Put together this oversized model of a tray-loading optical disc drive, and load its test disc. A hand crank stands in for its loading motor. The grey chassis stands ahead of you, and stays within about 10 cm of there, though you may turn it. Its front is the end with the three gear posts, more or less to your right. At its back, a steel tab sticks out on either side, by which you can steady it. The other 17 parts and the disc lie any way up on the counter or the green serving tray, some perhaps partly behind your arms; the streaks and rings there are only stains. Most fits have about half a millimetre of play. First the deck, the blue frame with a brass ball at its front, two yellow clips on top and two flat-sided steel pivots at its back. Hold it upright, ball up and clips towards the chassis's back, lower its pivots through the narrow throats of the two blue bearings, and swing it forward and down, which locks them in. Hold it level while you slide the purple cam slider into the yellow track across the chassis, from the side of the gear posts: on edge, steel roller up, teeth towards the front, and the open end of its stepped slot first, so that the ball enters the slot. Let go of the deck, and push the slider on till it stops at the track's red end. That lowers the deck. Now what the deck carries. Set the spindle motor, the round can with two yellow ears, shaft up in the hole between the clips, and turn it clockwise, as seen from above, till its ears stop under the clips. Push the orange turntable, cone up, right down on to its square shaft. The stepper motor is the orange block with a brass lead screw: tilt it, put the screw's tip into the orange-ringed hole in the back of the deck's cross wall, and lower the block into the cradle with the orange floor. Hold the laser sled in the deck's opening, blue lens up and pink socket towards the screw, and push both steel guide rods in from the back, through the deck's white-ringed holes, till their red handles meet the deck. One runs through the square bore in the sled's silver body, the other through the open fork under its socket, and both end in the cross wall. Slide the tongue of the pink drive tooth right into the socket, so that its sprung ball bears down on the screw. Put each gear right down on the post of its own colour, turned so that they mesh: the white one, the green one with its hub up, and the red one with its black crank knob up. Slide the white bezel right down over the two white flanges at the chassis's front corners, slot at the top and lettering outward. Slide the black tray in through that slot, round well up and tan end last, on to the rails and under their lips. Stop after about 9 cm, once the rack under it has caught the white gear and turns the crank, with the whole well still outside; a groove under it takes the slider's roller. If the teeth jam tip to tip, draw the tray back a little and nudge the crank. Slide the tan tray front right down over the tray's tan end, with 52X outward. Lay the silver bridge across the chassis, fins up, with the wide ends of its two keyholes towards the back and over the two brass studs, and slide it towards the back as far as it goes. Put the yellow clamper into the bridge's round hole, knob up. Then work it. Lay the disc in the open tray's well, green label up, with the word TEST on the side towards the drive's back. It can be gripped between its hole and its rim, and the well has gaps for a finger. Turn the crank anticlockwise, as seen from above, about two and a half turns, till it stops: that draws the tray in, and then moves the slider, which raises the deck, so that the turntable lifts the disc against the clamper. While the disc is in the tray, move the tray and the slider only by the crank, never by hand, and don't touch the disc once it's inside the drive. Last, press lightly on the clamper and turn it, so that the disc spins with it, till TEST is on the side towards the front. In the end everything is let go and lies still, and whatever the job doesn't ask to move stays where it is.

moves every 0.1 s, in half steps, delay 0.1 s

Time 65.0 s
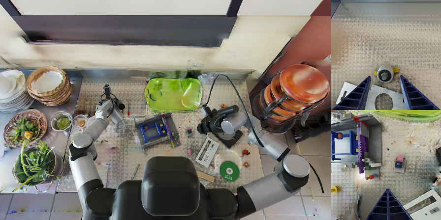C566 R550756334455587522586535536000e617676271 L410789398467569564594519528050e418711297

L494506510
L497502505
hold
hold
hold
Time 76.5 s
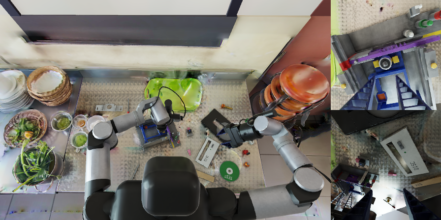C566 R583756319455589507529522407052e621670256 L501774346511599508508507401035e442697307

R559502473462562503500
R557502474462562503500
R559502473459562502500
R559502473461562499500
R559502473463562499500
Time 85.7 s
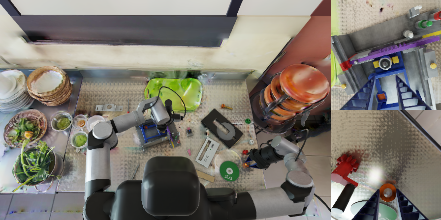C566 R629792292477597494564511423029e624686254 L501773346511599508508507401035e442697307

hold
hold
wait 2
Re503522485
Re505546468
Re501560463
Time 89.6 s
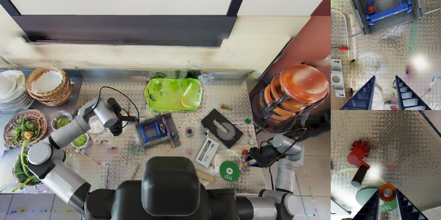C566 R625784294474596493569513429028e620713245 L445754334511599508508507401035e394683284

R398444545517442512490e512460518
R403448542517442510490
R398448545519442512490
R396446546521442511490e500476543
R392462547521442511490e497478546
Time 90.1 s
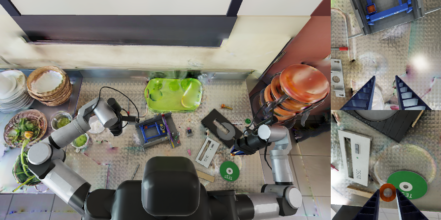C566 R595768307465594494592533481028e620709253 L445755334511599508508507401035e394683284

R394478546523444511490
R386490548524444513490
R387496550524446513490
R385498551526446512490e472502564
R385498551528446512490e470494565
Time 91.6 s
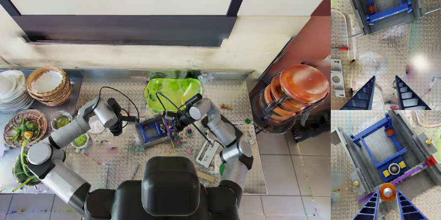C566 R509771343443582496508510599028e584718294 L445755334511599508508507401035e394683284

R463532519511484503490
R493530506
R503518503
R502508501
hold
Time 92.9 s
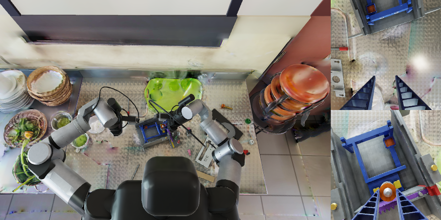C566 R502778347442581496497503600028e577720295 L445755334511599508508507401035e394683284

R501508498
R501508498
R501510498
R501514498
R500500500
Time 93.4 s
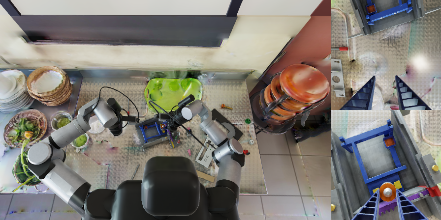C566 R501779347441581496496502600028e577721295 L445755334511599508508507401035e394683284

R500500500500500500490
hold
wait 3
R501502498
R501504494498502500490
R501504496496510501490
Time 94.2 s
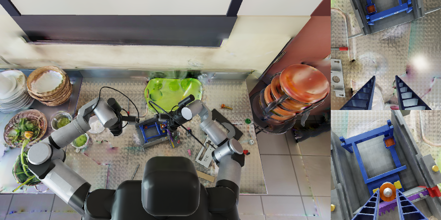C566 R501779347441581496497502600028e577721295 L445755334511599508508507401035e394683284

R501504498496516501490
R503504497500494500490
R503502497502472500490
R505504497500486498490
R505504497498506499490
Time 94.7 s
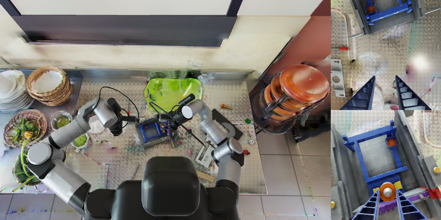C566 R501779346441580493492502600028e576721296 L445755334511599508508507401035e394683284

R503506495498518500490
R501508496498524500490
R499508494500500500490
R499506494502474500490
R498508499500482500490
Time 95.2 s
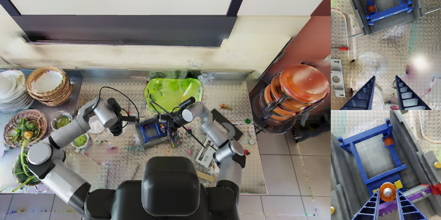C566 R501780346440580496497502600028e578722294 L445755334511599508508507401035e394683284

R498506500
R499506502498516499490
R501506504496528499490
R504506499500504500490e510494500
R505504497502480500490e495484512
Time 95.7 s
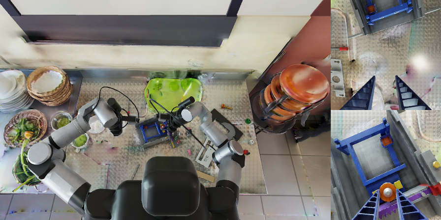C566 R501781347440580498502503600028e578722294 L445755334511599508508507401035e394683284

R507504496500482498490
R509504496500492498490
R505504495498510499490
R501506494496528499490
R501506496500510500490
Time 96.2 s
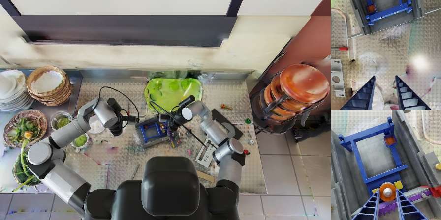C566 R501781347440580499503504600028e577720295 L445755334511599508508507401035e394683284

R501506496502486500490
R503506495498490499490
R503504497
R503504497
R503504495
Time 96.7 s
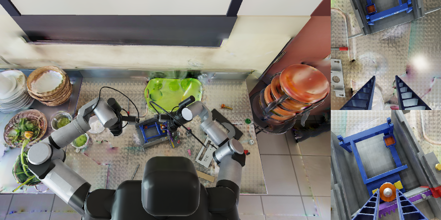C566 R501781346440580496497503600028e578721295 L445755334511599508508507401035e394683284

R500500500
hold
hold
hold
hold
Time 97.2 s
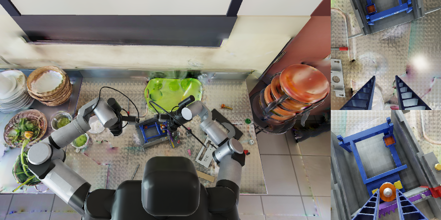C566 R501781347441580496497503600028e577720295 L445755334511599508508507401035e394683284

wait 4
R500504500
R500506500
R500508498
R500500500
hold
hold
hold
R500502500500500500514
R500502500500500500508
R500500500500500500505
hold
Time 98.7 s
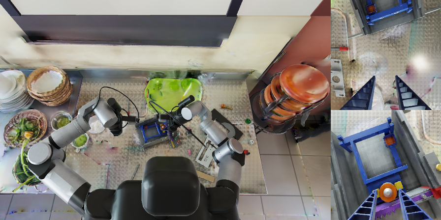C566 R501781346441580495497504600037e577720295 L445755334511599508508507401035e394683284

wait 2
R511484502
R523468503
R537460509502506500500
R546460513501512498500
R576482527499532494500
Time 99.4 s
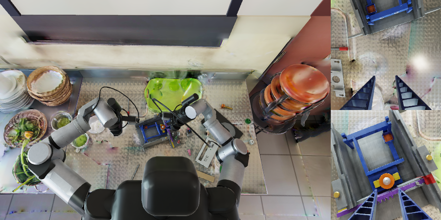C566 R509775348442581498501504600036e584718294 L445755334511599508508507401035e394683284

R603502541498552490500
R618514546499560488500
R614512546499560488500
R616512544502560491500
R616512546505562495500
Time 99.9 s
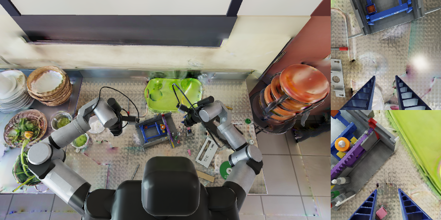C566 R538777360457587525553502585036e597716287 L445755334511599508508507401035e394683284

R618514544506562499500
R614512546509560502500
R618512546511560502500
R618512546511562503500
R619512543514560509500
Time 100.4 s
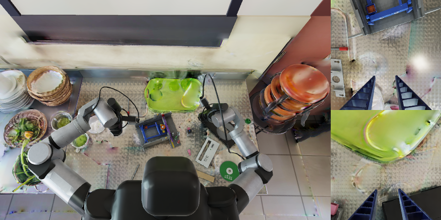C566 R566781371476584549589498546036e604717278 L445755334511599508508507401035e394683284

R619512543517558512500
R621514543519560512500e498532474
R618514544520558514500e488536482
R592514533515546513500
R574508525513534509500
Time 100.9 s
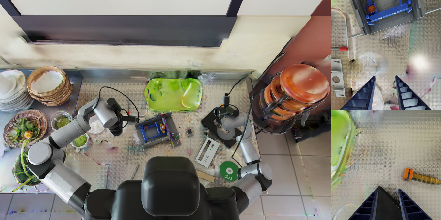C566 R599784383502572569599506491036e605723272 L445755334511599508508507401035e394683284

R534504514507516504500
R511502503
hold
hold
hold
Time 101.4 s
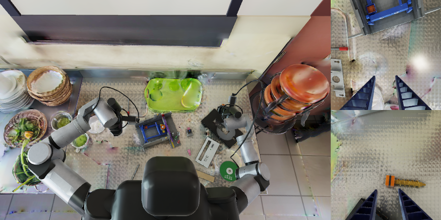C566 R603785385505570571598508484036e603725272 L445755334511599508508507401035e394683284

R503500505500508502495
R506502509500514502495
R505504511500516502500
R504502509500512502500
R504504509498508500500
R507506511498508500500
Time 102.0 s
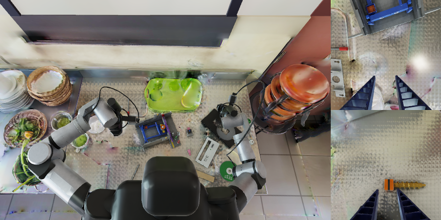C566 R604786387512570570596510474032e601726275 L445755334511599508508507401035e394683284

R503508512500506502500
R504508507
R503508505
R502508508
R500510508
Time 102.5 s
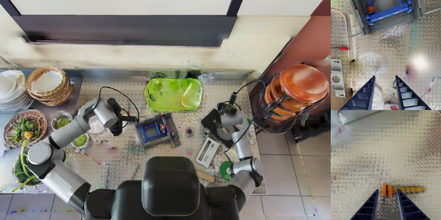C566 R605787389514570570595510470032e598726277 L445755334511599508508507401035e394683284

R500508508
R500510508
R502510508
R502510508
R502508508
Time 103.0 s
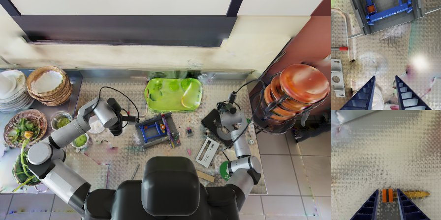C566 R606790392514570570595510470032e596726280 L445755334511599508508507401035e394683284

R499506504
hold
hold
hold
hold
R500500500500502500468
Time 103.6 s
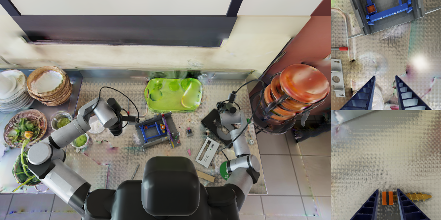C566 R606791392514570570595510470032e595726281 L445755334511599508508507401035e394683284

R500500500500502500468
R500500498500500500483
R500500498500500500484
R500500500500500500484
R502500500500500500484
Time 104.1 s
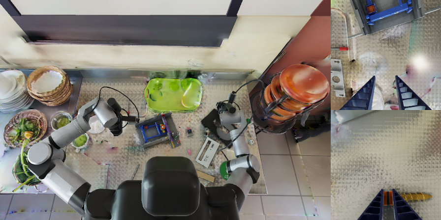C566 R605791392514570570595511470016e596725280 L445755334511599508508507401035e394683284

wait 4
R497458495498496499490
R491418490496492499490
R469390481493478498490
R450388465486466495490
R440398455488462495490
R436410450488462495490
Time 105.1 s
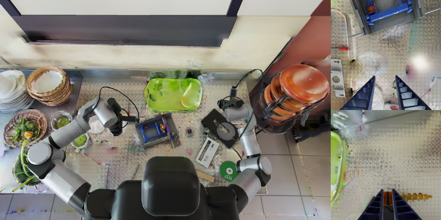C566 R597767384502577564599506490016e605717277 L445755334511599508508507401035e394683284

R422452432489460497490
R410478425493460498490
R405500414491460498490
R403496414492458500490
R403496414492458500490
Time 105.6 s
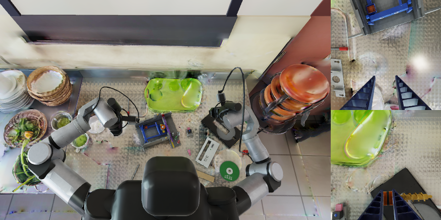C566 R576761366483582554597505523016e611713272 L445755334511599508508507401035e394683284

R406498416493460498490
R405498414493460498490
R402500411492458500490
R405500412497458503490e493518496
R403500414499458506490e492524494
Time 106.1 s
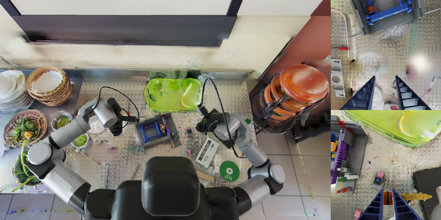C566 R551761343465586538582508557016e612713270 L445755334511599508508507401035e394683284

R403498412500460508490
R403498412502460508490
R400500411502458508490
R402500411502458508490
R402498411502458510490
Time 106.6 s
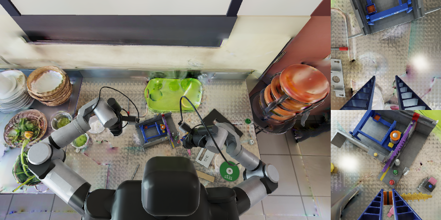C566 R525761320448582523555512583016e609719269 L445755334511599508508507401035e394683284

R402498411502458510490
R415526422503460512490
R428556433505460511490
R443588442503464514490
R449604451504464516490
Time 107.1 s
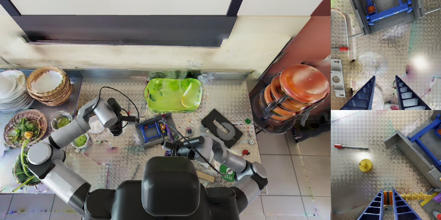C566 R503768301435576504518511598016e602728270 L445755334511599508508507401035e394683284

R466592461500474510490
R475568471500480508490
R487534487501490504490
R497512495e492510492
hold
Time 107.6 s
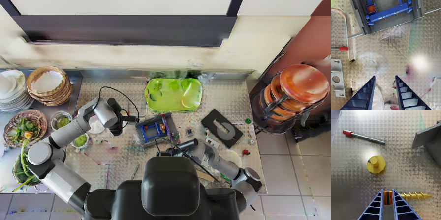C566 R496785293429570492498510599016e598736263 L445755334511599508508507401035e394683284

hold
hold
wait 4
R500504500498500500490
R500510498
R500512498
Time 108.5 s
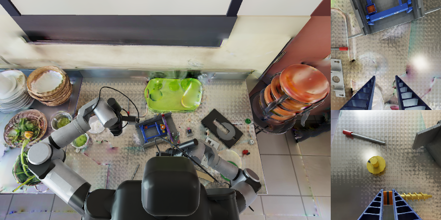C566 R496786293429570492498510599016e597737263 L445755334511599508508507401035e394683284

R500512498496500499490
R500514498
R500512500
R500510498
R500510498
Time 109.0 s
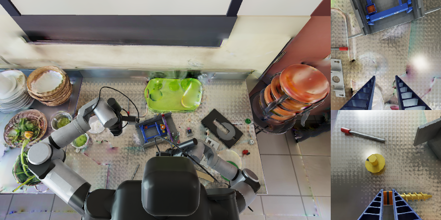C566 R496788293429570490498512599016e597738262 L445755334511599508508507401035e394683284

R500512498
R500512500
R502510500
R501506498
R500504498
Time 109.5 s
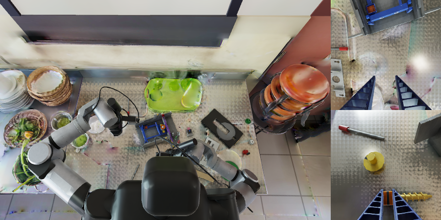C566 R496790293429570490498512599016e596738262 L445755334511599508508507401035e394683284

hold
hold
R501504498
R501504498
hold
hold
hold
R500500500
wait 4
R500500500500500500514
R500500500500500500514
R500500500500500500511
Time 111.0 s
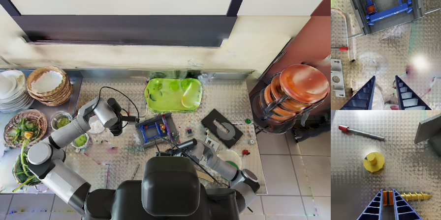C566 R495790293429570490498512599023e596738262 L445755334511599508508507401035e394683284

hold
hold
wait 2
R513486501
R526474504
R531468507497506497500
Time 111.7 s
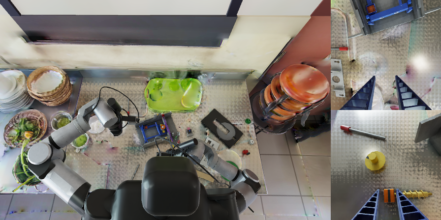C566 R497789293429570490498512599029e597737262 L445755334511599508508507401035e394683284

R529468507494510493500
R515478504484522483500
R505488505473536472500
R494492501470540468500
R490496502469544466500
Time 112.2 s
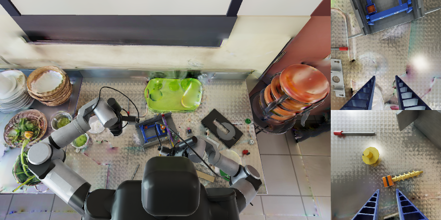C566 R502784294440580492524528593029e596735268 L445755334511599508508507401035e394683284

R490498500473546465500
R492498502475548463500
R492498502477550464500
R491500504481552463500e440478560
R492500502483554465500e444470559
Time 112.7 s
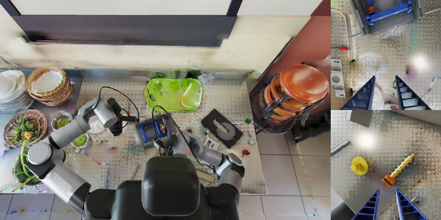C566 R500784294468594492577531556029e577735283 L445755334511599508508507401035e394683284

R495500503487554464500
R494500501489554464500
R494500501493554465500e435472536
R496500501495542472500e457464535
R497500505497530478500
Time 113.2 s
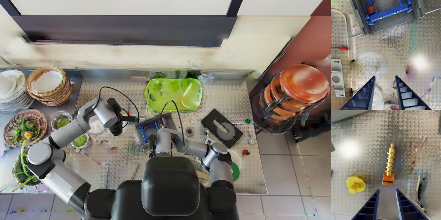C566 R499784294493599492599508512029e563730292 L445755334511599508508507401035e394683284

R499500502497516488500
Re498490507
Re503492505
hold
hold
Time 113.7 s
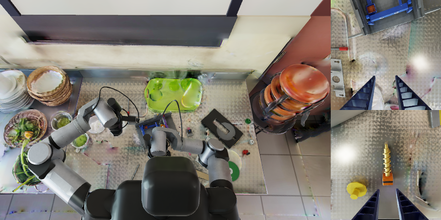C566 R499784294500600491600501502029e560727295 L445755334511599508508507401035e394683284

hold
R500506500502500500514
R502512500502500501514
R502514500500498502508e517480512
R502512500e517470519
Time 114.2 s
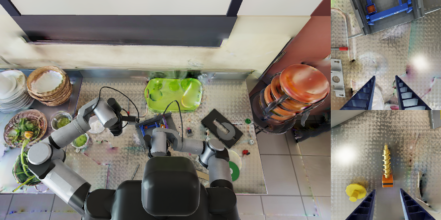C566 R499786293498600491600502502042e560726295 L445755334511599508508507401035e394683284

R503510503
R502512500
R502514500
R502512500e510472516
R500512500e509464520
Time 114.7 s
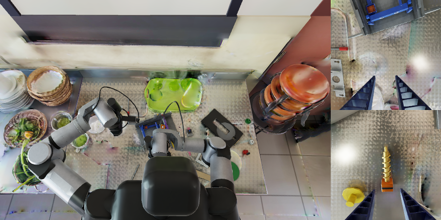C566 R499789293498600490600502502043e562723297 L445755334511599508508507401035e394683284

R503512503
R501514498
R500512500
R500506500e504484507
Re504484509
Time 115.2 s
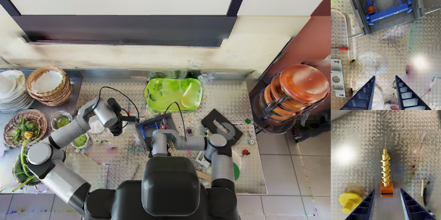C566 R499791293499600491600502503043e563719299 L445755334511599508508507401035e394683284

R503500503
hold
hold
R500500500500500502460
R500500500500500502460
